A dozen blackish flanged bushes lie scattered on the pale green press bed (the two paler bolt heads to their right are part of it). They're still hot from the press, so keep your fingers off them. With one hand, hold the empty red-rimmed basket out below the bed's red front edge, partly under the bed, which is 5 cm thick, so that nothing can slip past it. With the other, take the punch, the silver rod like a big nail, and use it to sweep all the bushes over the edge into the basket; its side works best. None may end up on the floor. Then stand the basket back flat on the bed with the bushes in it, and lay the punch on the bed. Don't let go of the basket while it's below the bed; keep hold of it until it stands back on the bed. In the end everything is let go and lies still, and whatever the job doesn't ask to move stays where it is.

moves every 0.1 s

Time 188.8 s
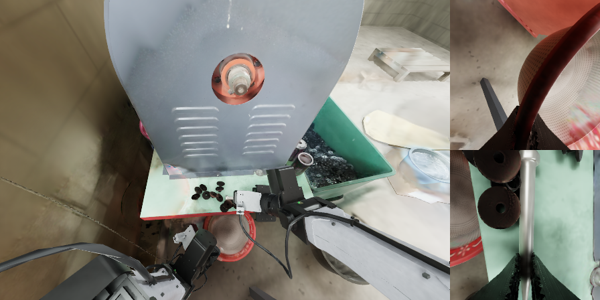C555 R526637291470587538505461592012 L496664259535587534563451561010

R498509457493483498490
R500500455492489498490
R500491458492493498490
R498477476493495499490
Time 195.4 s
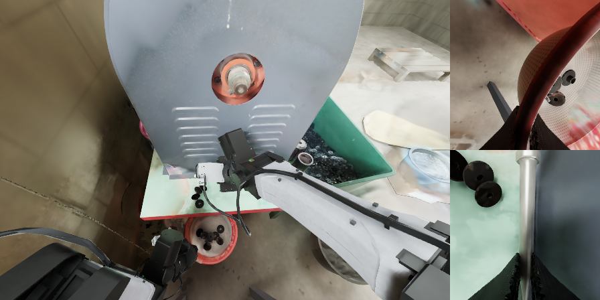C555 R499625308469587538494458591012 L480665257536587535563450560010

R506503494497498499490
R505503494497498499490
R505503494497498499490
R503502495497499500490
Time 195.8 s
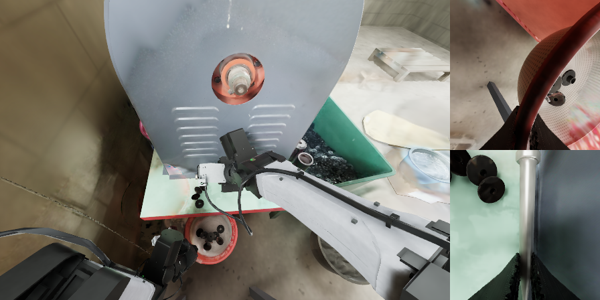C555 R500626308469588536492460591012 L480665257536587535563450560010

R501501496
R500500497
hold
hold
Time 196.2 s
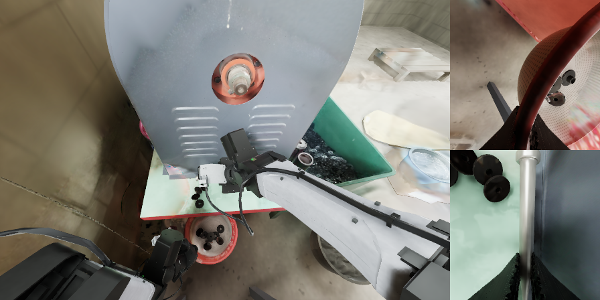C555 R501626307469589534492462592012 L480665257536587535563450560010

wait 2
R497502498498514500490 L493500500
R495504495496529499490 L485499499
R495508494495539499490 L476499498
R494512493494543498490 L472499494
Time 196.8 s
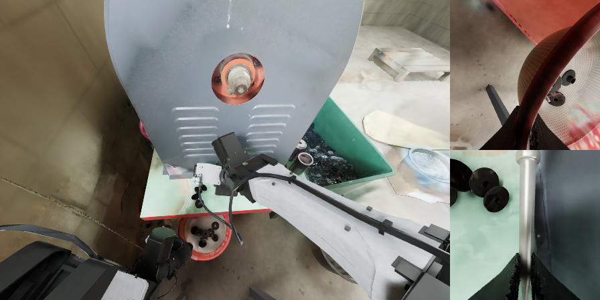C555 R498627304476590536512466593012 L474665259534586537559450563010

R500521499496534498490 L476499490500505500491
R506530505499524497490 L481498488500507500491
R509535506500515497490 L492497487499508499491
R507536506502510498490 L500497488499508499491
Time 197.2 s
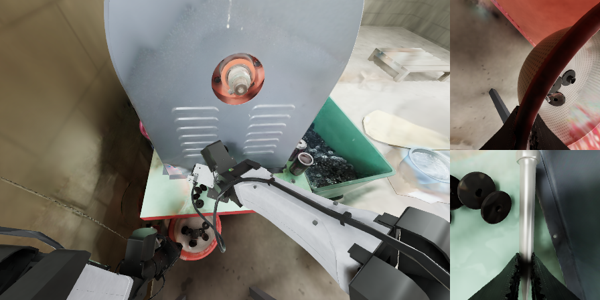C555 R497633303484592535529470591012 L466665259533586538559450563010

R504529504503505498490 L505497489499507499491
R502520503504502498490 L506497490499506498491
R500513496504498498490 L505497490498505499491
R498512487503493498490 L505497491498505498491
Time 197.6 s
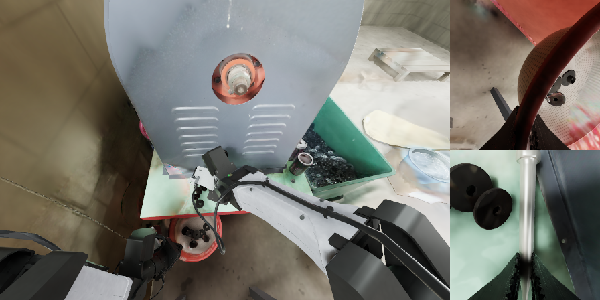C555 R497638304483591537531469590012 L467664258534586537561449561010

R497511480502489497490 L504498492498504499491
R497512474501486497490 L503500493
R496512467499484496490 L501501495
R496512463497484497490 L501500497
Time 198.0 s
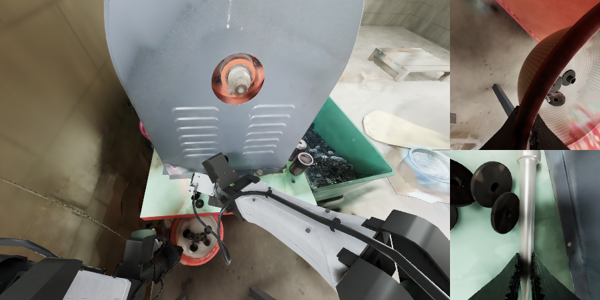C555 R496638300480589540521464591012 L467664256536587535562450560010

R498512462496483497490 L500499500
R499512463496483497490 L500499502
R501512462496483497490
R502512462495483497490
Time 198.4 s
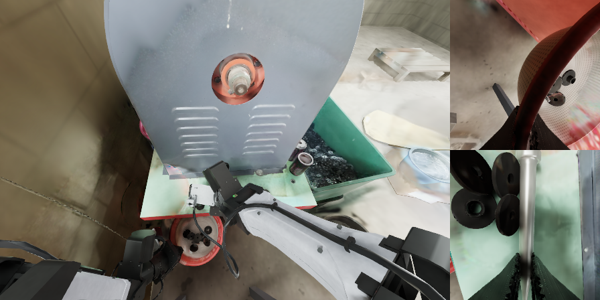C555 R495638294474589538507463593012 L467664256536587535562450560010

R503512461495482497490
R504512462495482497490
R505510458495486497490
R505509454496491497490
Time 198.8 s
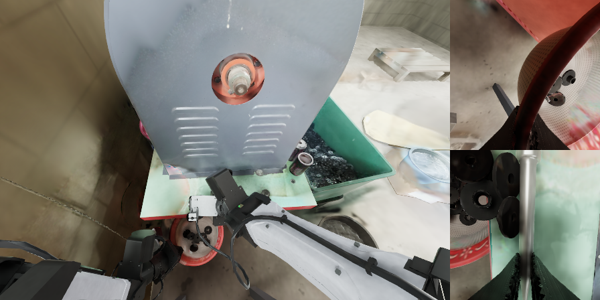C555 R495638286469589533495463593012 L467664256536587535562450560010

R505500455496494497490
R506491460496497497490
R507476479496500497490
R507461496 L501499503
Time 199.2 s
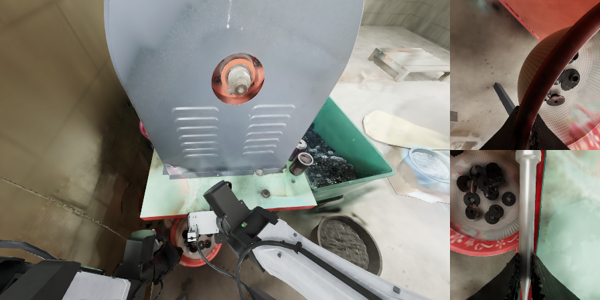C555 R496635276470591528488467594012 L467664256536587534563451560010

R511462518499505499490 L501499503
R515467533501508500490 L500499503
R524481546500513500490 L500499504
R527492551499516499490 L500499503
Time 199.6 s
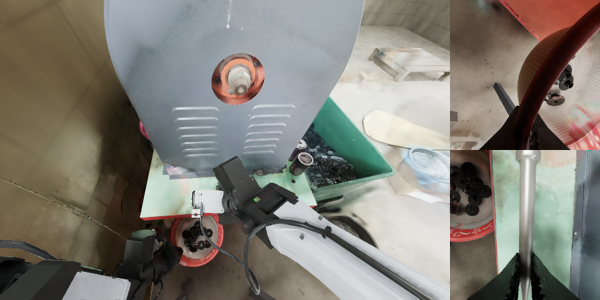C555 R501624288472590533499465594012 L467664256536587534563451560010

R523501550498515498490 L500499503
R519504547498514498490 L500499503
R512503529498509498490 L500499503
R506502514499506499490 L501500502
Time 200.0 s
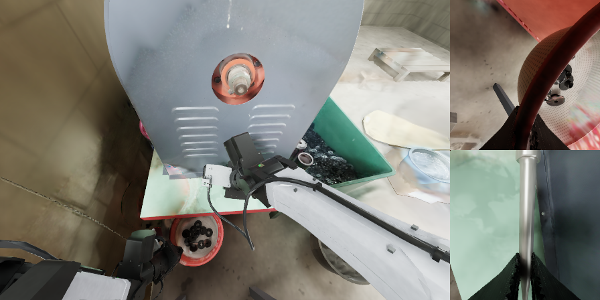C555 R506624302476591535510466594012 L467664256536587534563450560010

R503503503499504499490
R502503501499503499490
R501503501499503499490
R501503501
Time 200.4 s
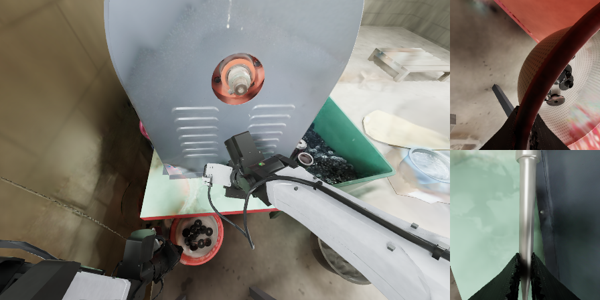C555 R506624302476591535511467594012 L467664257536586535562449559010

R501503502
R502502502
R502500503
R501499502
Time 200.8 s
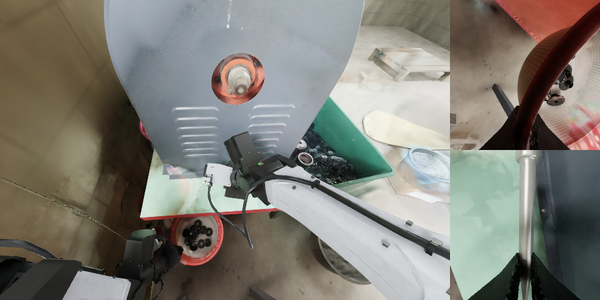C555 R507625302477591534513468594012 L467664257536586535562450560010

R500499502
hold
hold
hold
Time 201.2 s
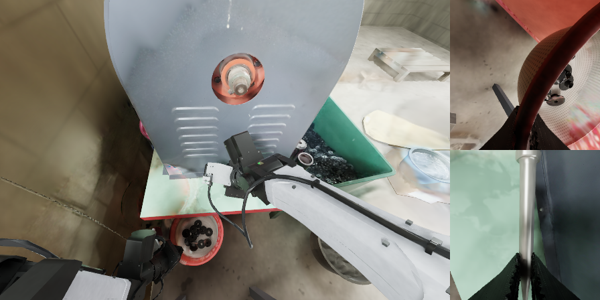C555 R507624303478591535513467594012 L467664256536586535562450560010

hold
R504502498498501500490 L498500494500506500491
R508503496496503501490 L496499488500512500491
R513506493494505502490 L495500480500519500491
R517508491491507503490 L495500472499524500491
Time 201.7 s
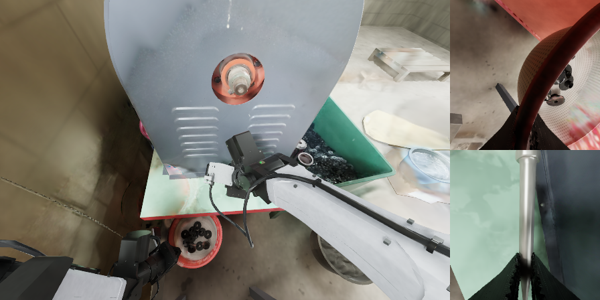C555 R509625302479592534516469594012 L465664255538586533567450555010

R520510488489508504490 L499498468499527499491
R520512483486508505490 L503494467499529499491
R519514480485508505490 L504489471499527498491
R519515477485508506490 L504485475499524497491
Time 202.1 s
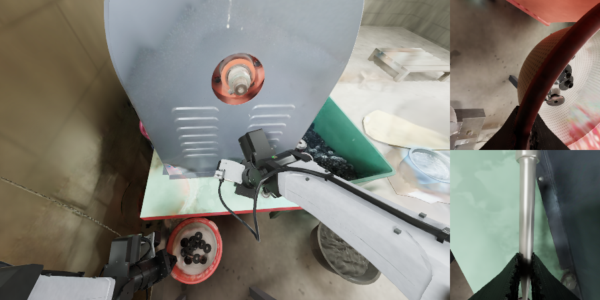C555 R516626302480594528527478594012 L463664249543587525578451538010

R517517477485508506490 L503472478498517497491
R515519476485507506490 L503461479496512497491
R511519477487505505490 L502444479495508496491
R507519478488503504490 L501436477492506495491
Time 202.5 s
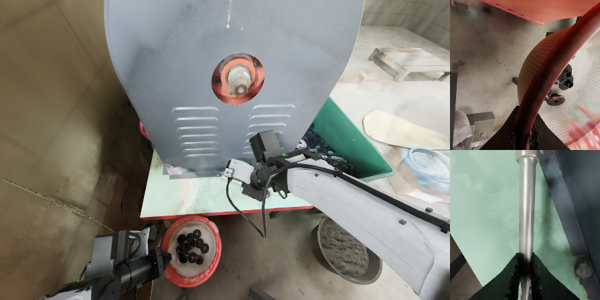C555 R522629300479595522535486593012 L461650251543586527583451527010

R503519480490501503490 L500433471489502494491
R500519482492500503490 L500432469487498493491
R499519483493500503490 L501438463486494492491
R499519485494500503490 L501442462485490492491
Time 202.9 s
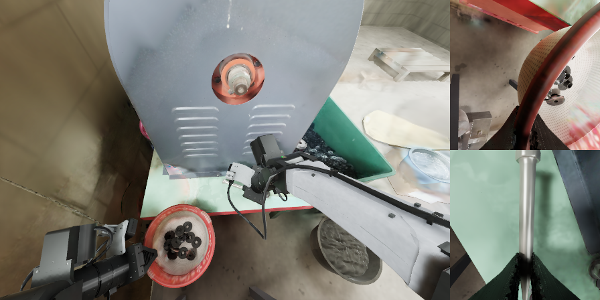C555 R522632298480596518536490593012 L457630253541586531582450529010

R498518489496499503490 L500452472486485492491
R497516491497499504490 L498459484488480491491
R497515493498499504490 L493475502489476492491
R497514493498499504490 L488486515491473493491
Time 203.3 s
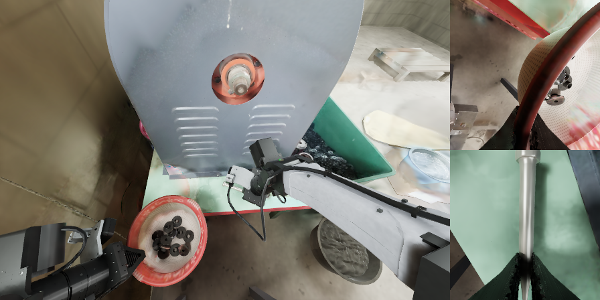C555 R523635297480597516536492593012 L454617252539586534572449548010

R497513493498499504490 L484493528493473494491
R497513493498499504490 L480496538496473497491
R497510493498499504490 L479497543499475499491
R498509493498499503490 L480498545501477500491
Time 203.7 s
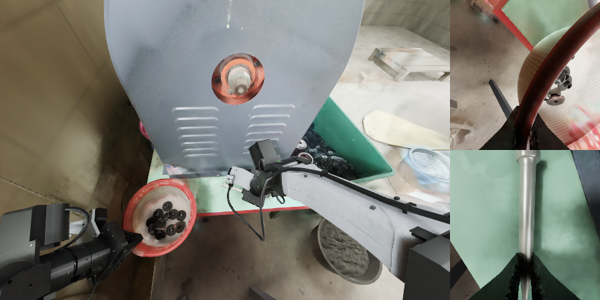C555 R522637297480597516536492593012 L449618262533587537555450567010

R498508492498499503490 L484502540502481501491
R498507492498499503490 L488506535502485501491
R498508492498499503490 L493508527503491502491
R498508492498499503490 L495509521503495502491
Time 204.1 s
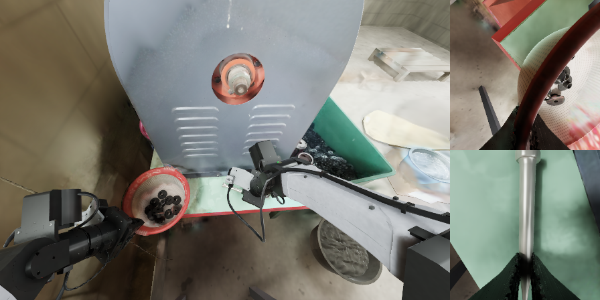C555 R522638297479596517536492593012 L445623271528587541544451575010

R498506493498499503490 L497508514504497502491
R499504493 L498508508503499502491
R500503494 L500509502
R501503494 L501510499
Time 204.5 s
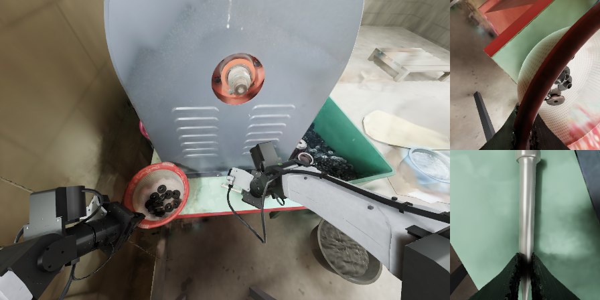C555 R521638296476596516536493593012 L445624275527586544543448574010

R502502495 L501509497
R502502495 L501506497
R502502496 L501504496
R502502496 L501504496
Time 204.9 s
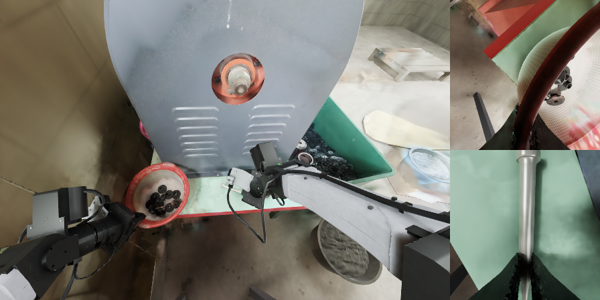C555 R521638296476596516536493593012 L444625275527585545543448574010

R502502496 L501504495
R502502496 L501503496
R502502497 L501501497
R502502497
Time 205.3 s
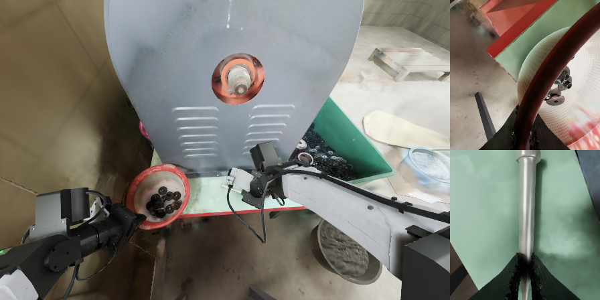C555 R521638296476596516536493593012 L445626274526586544544449574010

R502502497 L500500498
R502502497
R502502497 L500500498
R502502497 L500500498
R501502497
R502502497 L500500498
R502502497
R502502497
R502502497
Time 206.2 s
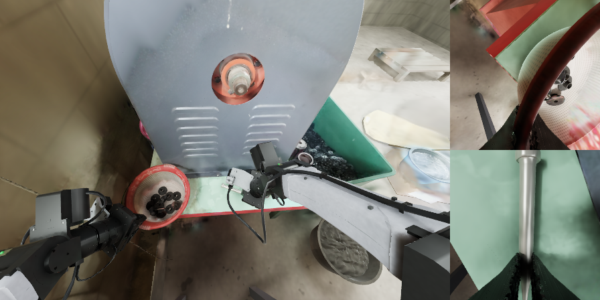C555 R521638296476596516536493593012 L445626274526586544544449574010

R502502497499501499520 L500500499499500500531
R501502497499501499520 L500500499499500500531
R501502496499501499516 L500501499499500500522
R502502495 L500503498
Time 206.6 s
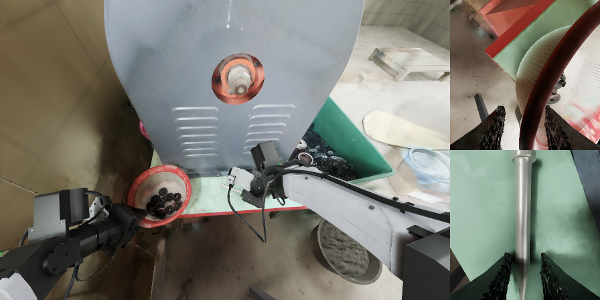C555 R522638297476595517536492593029 L445625274526586545544448573039

R502502495 L500503498
R502502495 L500503498
R503494494 L497495494
R503486494 L494487489
R504472493 L491474483
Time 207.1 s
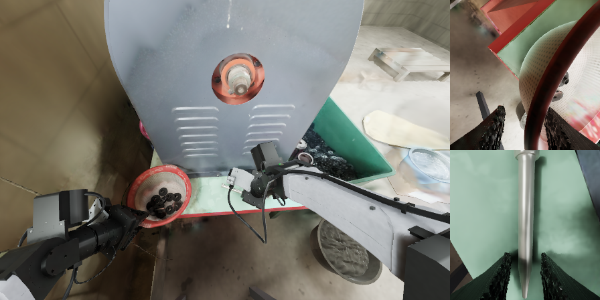C555 R522638295476596515536495593030 L445625272526586543544450574039

R505458494 L488460481
R507442496 L492450481
R508430500506500501500 L498449478
R510430498507500502500 L504454476497502498500
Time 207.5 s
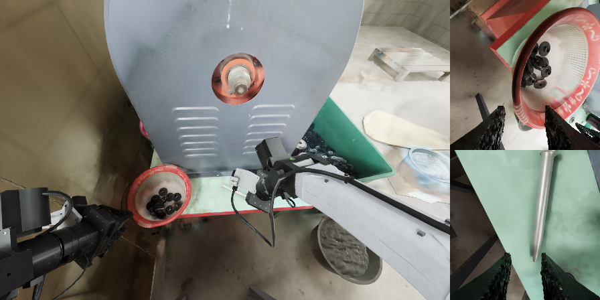C555 R525627289477597510536498593030 L442609269523585547545448572039

R513437494506500501500 L505460476496502497500
R509455496505500501500 L505475480495501497500
R504468501505500501500 L503488485496501497500
R500477508506500502500 L502497490496501498500
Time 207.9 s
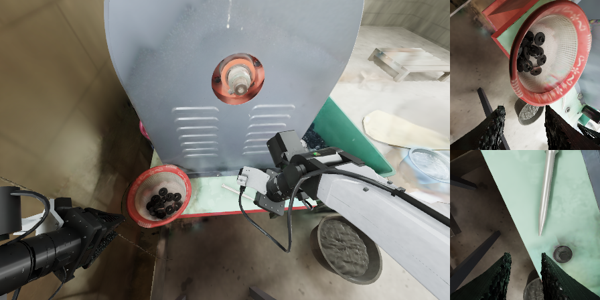C555 R528619285478597509536499593030 L443602266524586545545449573039

R498478512507501502500 L501497494
R498478515508501502500 L500496497
R497478515508501502500 L499495498
R497480514508501502500 L499495499
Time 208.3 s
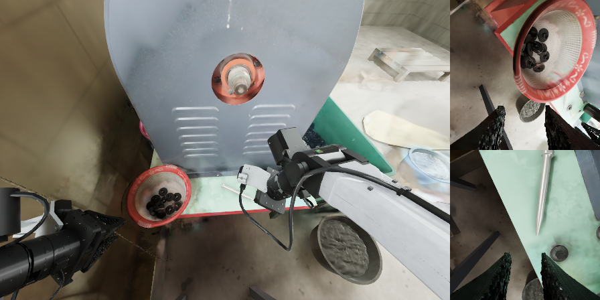C555 R528616287477597511535497594030 L443601264525587543545450574039

R499485509506501502500 L499497500
R499493505503501501500
R500498503
R499500503
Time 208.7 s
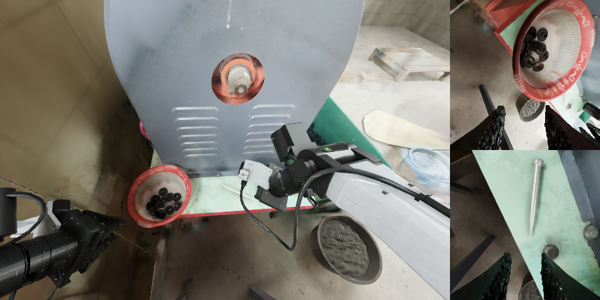C555 R528613288477596515536494593030 L443601264526587543545450574039

R499501502
R499501502
R499502501
R499502501
R499502501
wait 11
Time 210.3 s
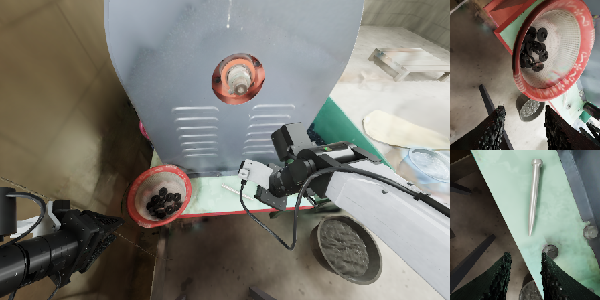C555 R527614288477596515536495593030 L443601264526586543545450574039

hold
hold
hold
hold
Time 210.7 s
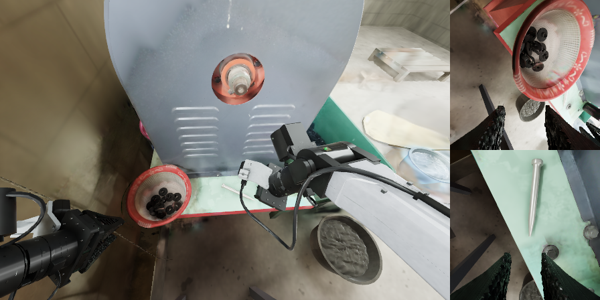C555 R527614288477596515536495593030 L443601264526586543545450574039

hold
hold
hold
hold
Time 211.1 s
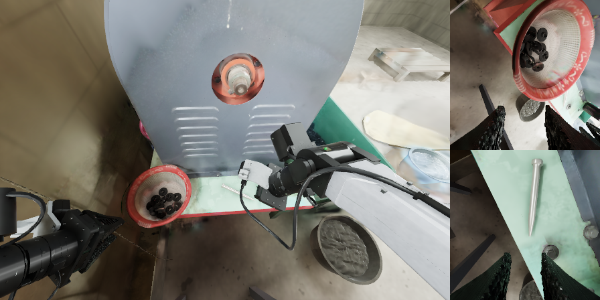C555 R527614288477596515536495593030 L443601264526586543545450574039

done
